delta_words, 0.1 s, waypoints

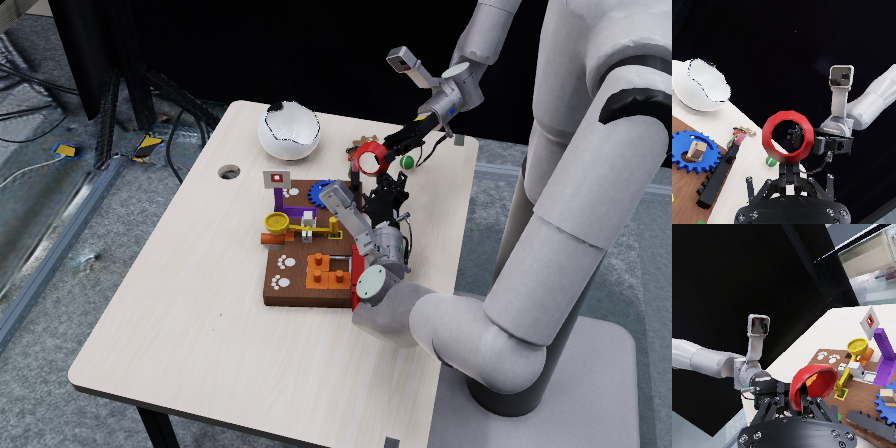R 91 805 940, -64 4 -76, -61 57 55, 18. L 88 845 916, 3 -2 100, 74 -67 -4, 8. Camera 984, 0 72 69, 100 0 0

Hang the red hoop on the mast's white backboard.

R left 4 near 3 tipaway 0 open 1 L down 1 tipaway 0 close 8
